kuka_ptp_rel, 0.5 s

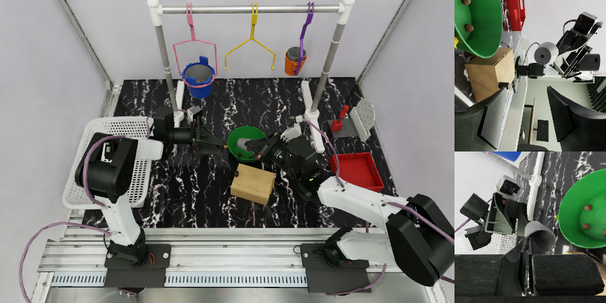R joints 35 74 31 31 -1 56, 306 -46 184, 79 58 -19, 20 -55 -81, 4. L joints -13 110 52 36 73 -67, 324 56 138, 5 -99 -11, -3 -11 99, 55. Camera -119 10 850, 51 2 -86, 0 -100 -2

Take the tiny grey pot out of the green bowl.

R: PTP_REL {A1 -2.38, A2 1.88, A3 15.83, A4 -30.80, A5 1.64, A6 -10.54}
R: GRIP(0.0)
L: PTP_REL {A1 -3.81, A2 -8.66, A3 3.24, A4 -20.23, A5 -14.87, A6 19.74}
L: GRIP(23.9)
